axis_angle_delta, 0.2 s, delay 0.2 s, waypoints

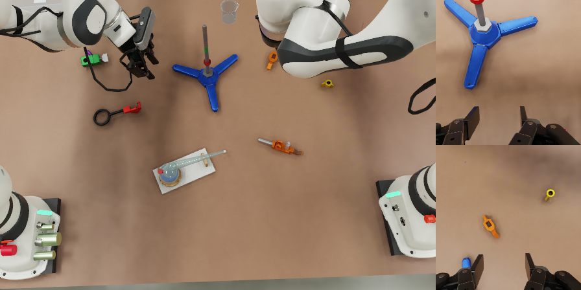R 402 -189 198, 23 -19 -95, -86 -49 -11, 58. L 435 177 81, -18 -36 -91, -97 19 11, 56. Camera -185 -6 1067, 34 0 -94, -5 -100 -2

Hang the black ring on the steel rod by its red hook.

right position: -1.5 -5.1 -3.6; rotation: -0.13 0.06 0.99 13.3
left position: -4.5 8.1 1.0; rotation: 0.56 -0.03 0.83 15.2; gripper: 5.6
